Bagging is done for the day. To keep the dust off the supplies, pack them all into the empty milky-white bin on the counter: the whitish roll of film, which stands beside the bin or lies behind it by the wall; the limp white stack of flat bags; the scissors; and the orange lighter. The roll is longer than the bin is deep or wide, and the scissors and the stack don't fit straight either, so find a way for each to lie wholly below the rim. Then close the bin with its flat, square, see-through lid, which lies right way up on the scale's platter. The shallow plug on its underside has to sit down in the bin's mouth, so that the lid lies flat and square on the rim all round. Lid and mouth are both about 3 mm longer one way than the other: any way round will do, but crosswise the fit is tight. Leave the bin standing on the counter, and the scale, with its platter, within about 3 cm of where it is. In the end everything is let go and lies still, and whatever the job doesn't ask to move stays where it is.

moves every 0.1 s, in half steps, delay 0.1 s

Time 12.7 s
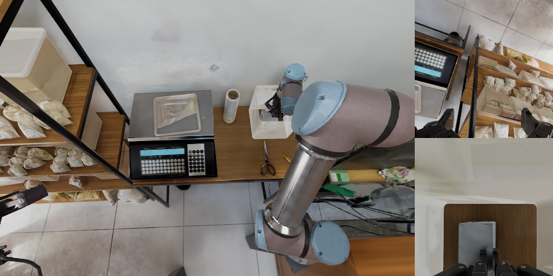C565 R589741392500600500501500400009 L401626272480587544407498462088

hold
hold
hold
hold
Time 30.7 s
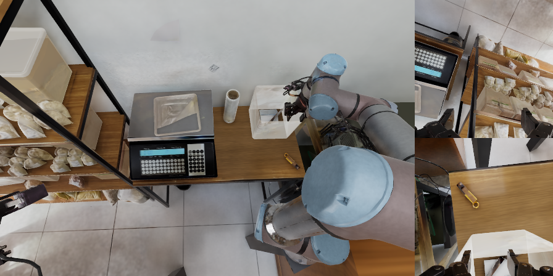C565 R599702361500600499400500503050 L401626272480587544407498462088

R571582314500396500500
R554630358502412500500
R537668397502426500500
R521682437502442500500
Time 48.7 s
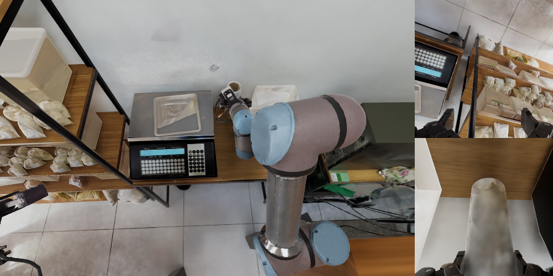C565 R534712401495562578400501493065 L401626272480587544407498462088

R536300493466472485490
R561306490455464481490
R601340484444456474490
R631370478435448470490
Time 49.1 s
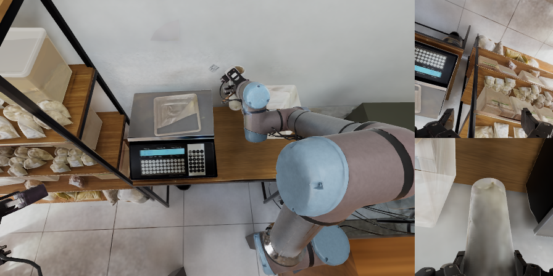C565 R538689401492573568402506482065 L401626272480587544407498462088

R657410473429444469490
R674440470425440468490
R684466470423438468490
R688482469423438468490
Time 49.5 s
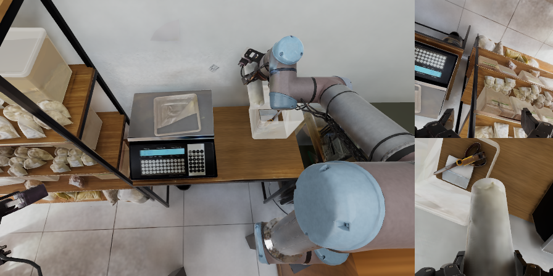C565 R555678399491590542410510458065 L401626272480587544407498462088

R675504473426442471490
R660522476432446472490
R614534483449460479490
R576544489464472486490
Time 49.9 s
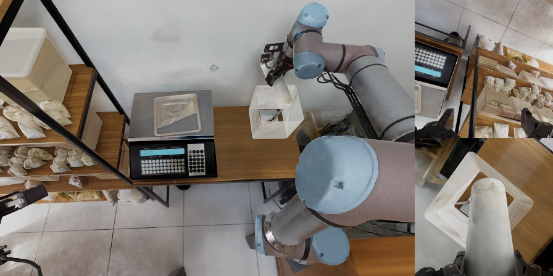C565 R576678396497599511424505436065 L401626272480587544407498462088

R542536494479482492490
R521526498489490496490
R510514500494496499490
R506506501
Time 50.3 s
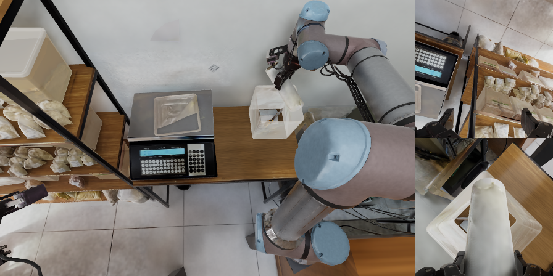C565 R583682394501600499430500428065 L401626272480587544407498462088

R504502503
hold
hold
hold
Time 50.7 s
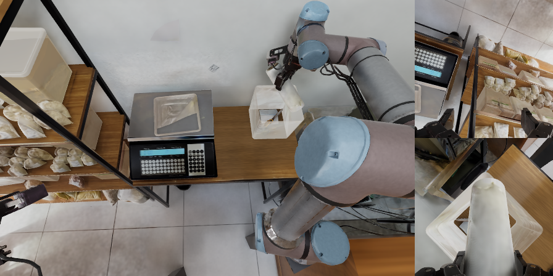C565 R583683395501600498430499428065 L401626272480587544407498462088

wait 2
R500518500
R500534500
R500574500
R500610498
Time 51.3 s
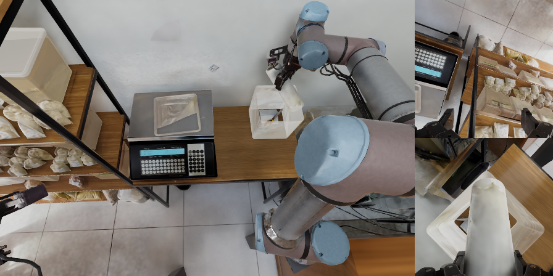C565 R584684395501600498430499428065 L401626272480587544407498462088

R500640498
R500662498
R501668496
R501668496
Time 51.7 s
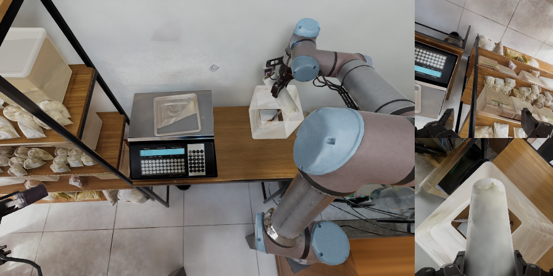C565 R584699395501600498430499428065 L401626272480587544407498462088

R501654496
R501640496
R499620496
R499606496
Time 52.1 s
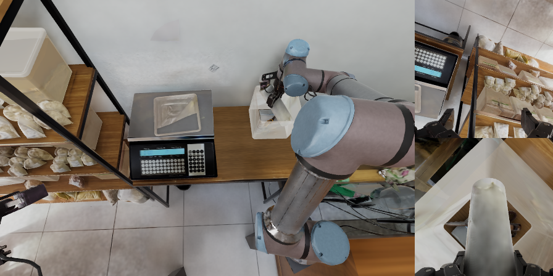C565 R584718395501600498430499428065 L401626272480587544407498462088

R499590496
R498578498
R498556498
R498536498
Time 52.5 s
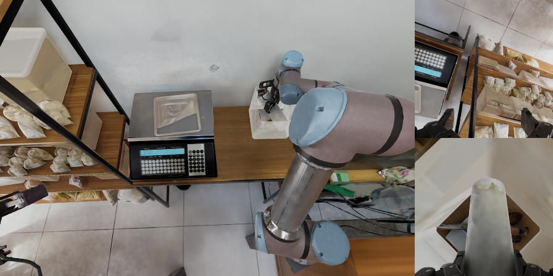C565 R584729395501600498430499428065 L401626272480587544407498462088

R498522498
R498512498
R498506498
hold
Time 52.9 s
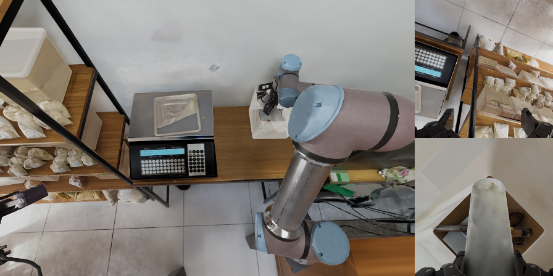C565 R584733395501600498430499428065 L401626272480587544407498462088

hold
hold
R500496500
R500496500
R500496500
R500496500
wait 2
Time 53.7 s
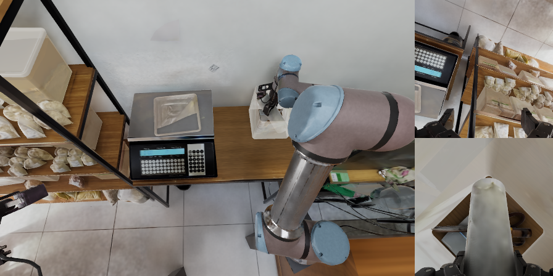C565 R584733395501600498430499428065 L401626272480587544407498462088

hold
hold
hold
R502500500500500500514
R502500500500500500514
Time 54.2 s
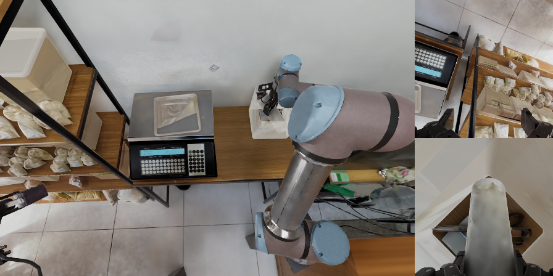C565 R584733395501600498430499428065 L401626272480587544407498462088

R500500500500500500514
R500500500500498500514
R500500500500498500511
hold
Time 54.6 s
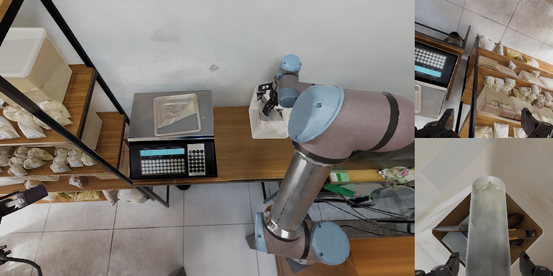C565 R584733395501600498430499428078 L401626272480587544407498462088

hold
hold
hold
hold
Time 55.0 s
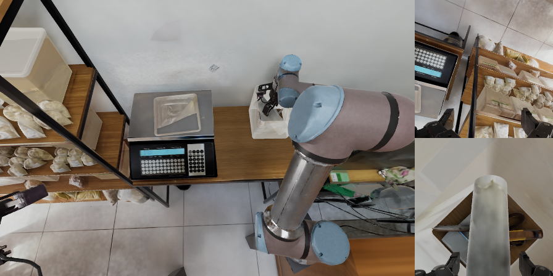C565 R584733395501600498431499428078 L401626272480587544407498462088

R500482500 L512506513498506502500
R500462500 L521512525496514501500
R500418500 L548526553491528504500
R500380500 L570538576489542506500
R496338499500496500500 L599552604484558507500
R490306498500492500500 L619564625480570508500
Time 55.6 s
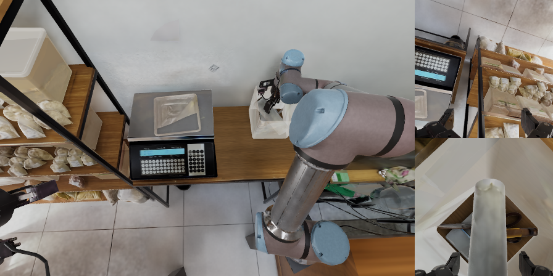C565 R584724395501600498431499428078 L405629277483589543404496472088

R467294493502468500500 L633572640478578510500
R441290490502444500500 L639576647478582510500
R417306485502420500500 L640580653478584510500
R400322481502402500500 L637584657478584510500
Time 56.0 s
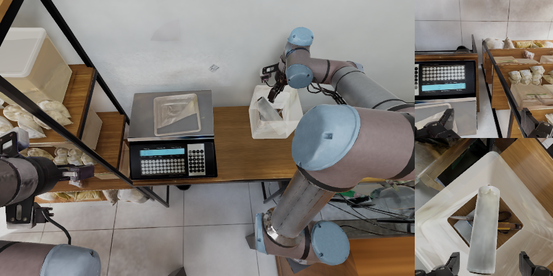C565 R581701395501600499439500420078 L420637293493592539400491503088

R394342480500396502500 L632588660478582510500
R394358480500396502500 L628590663478582510500
R409386483500414502500 L621594668478580510500
R425410487500430502500 L614598670478578510500
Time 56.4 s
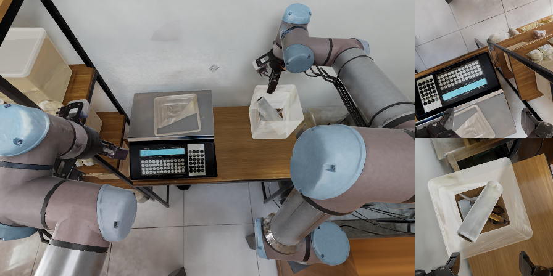C565 R569681393500600500477500403078 L436647312501595531408489537088

R449440490500454500500 L607602673478576510500
R469464494500472500500 L601606674478576510500
R482482496500484500500 L592608676480574508500
R492492498500492500500 L588612677480572508500
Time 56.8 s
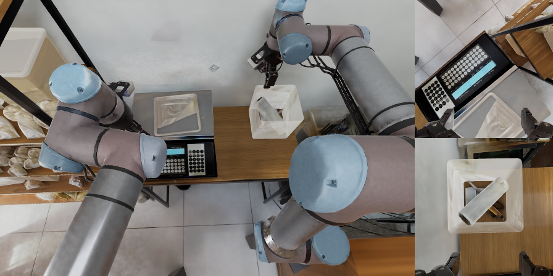C565 R562673392500600500499500400078 L449659332505598521425490565088

R496496499 L584612677480572508500
L582614678480570508500
L580614678480570508500
L580616678480570508500
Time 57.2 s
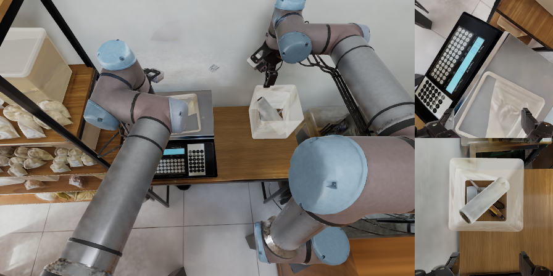C565 R561672392500600500502500400078 L459672354506599511448494585088

L578616677480570508500
L578616677480570508500
L571606662480564508500
L565598648482560509500
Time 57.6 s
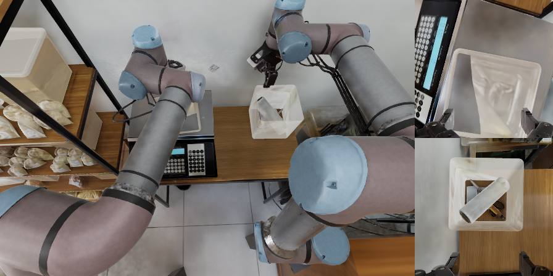C565 R561672391500600500502500400078 L468685375504600501475500597088

L553582619486548507500
L541568596489540506500
L528546563493526503500
L517530538496516501500
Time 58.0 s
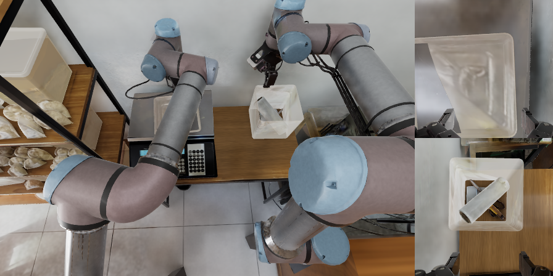C565 R561672391500600500502500400078 L475695391501600494496506600088

L510518520498508502500
L504510509
L503506505
L502504502
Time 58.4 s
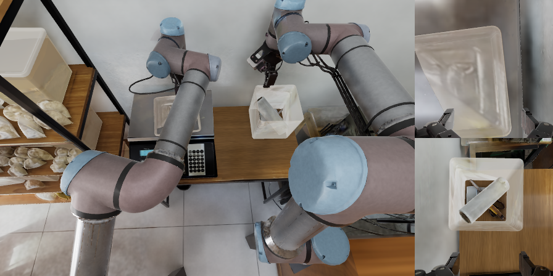C565 R561672391500600500502500400078 L477697395500600492501508600088

hold
hold
hold
hold
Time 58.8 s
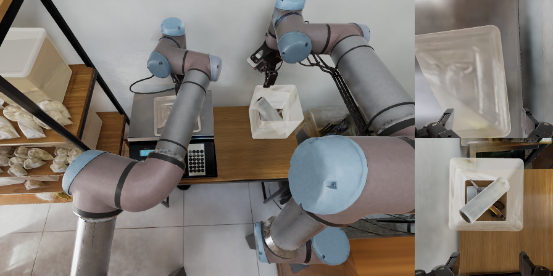C565 R561672391500600500502500400078 L477698395500600492501508600088

hold
L482502496500496500500
L466504495500494500500
L428510491500486500500
L392512488500478498500
L392532488500478498500
L400554488500480498500
